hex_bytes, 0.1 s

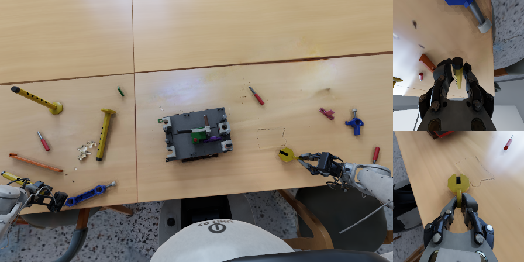R 435 862 60, -80 49 34, 41 2 91, 10. L -626 863 -71, -19 98 7, -38 -1 -93, 23. Camera 909, 0 98 21, 100 0 0

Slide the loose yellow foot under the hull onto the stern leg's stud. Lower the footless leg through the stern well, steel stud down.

84D8348A886F7FA7C0FFF84F76D7938878467E3FFF
